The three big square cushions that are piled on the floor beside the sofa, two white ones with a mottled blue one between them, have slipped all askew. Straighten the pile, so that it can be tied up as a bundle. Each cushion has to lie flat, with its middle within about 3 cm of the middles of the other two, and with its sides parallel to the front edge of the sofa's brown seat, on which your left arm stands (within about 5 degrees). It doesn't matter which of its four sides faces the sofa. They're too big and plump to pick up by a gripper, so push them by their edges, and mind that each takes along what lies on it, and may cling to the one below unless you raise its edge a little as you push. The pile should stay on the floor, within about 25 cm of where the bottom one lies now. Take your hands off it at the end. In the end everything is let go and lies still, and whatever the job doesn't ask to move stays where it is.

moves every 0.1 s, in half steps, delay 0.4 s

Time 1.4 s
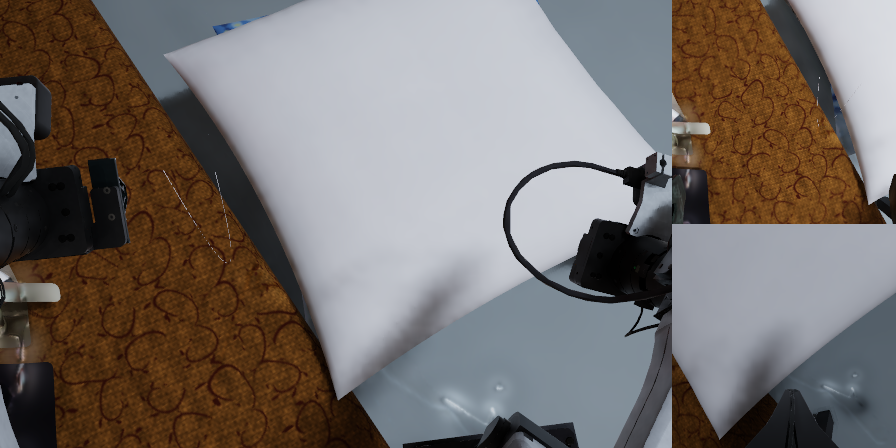C571 R569667299485587546594526480000 L442626299496587549600499510098

R516546504515502515500
R520548506517504516500
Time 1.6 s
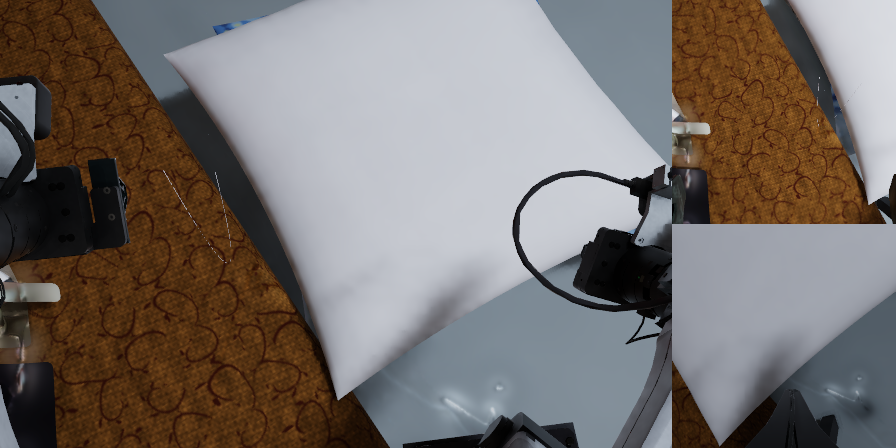C571 R571671299484586549593530479000 L442626299496587549600499510098

R522566500514508519500
R514548501515504515500
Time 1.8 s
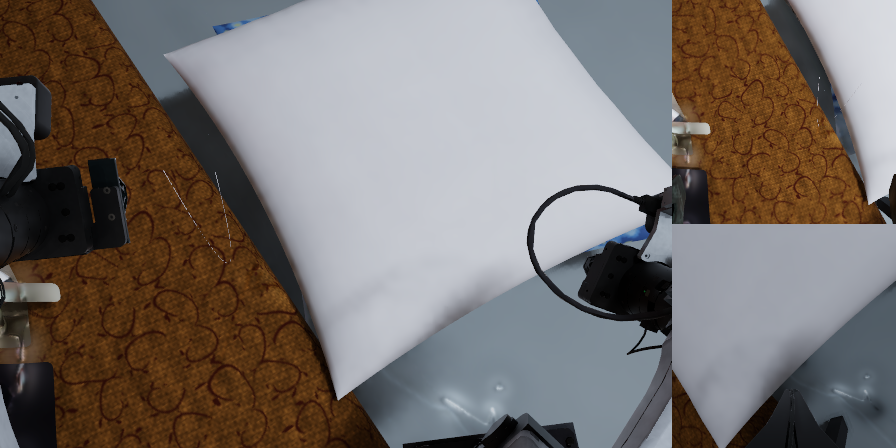C571 R573677297481585549590535474000 L442626299496587549600499510098

R514546505515504513500
R517550508517506514500
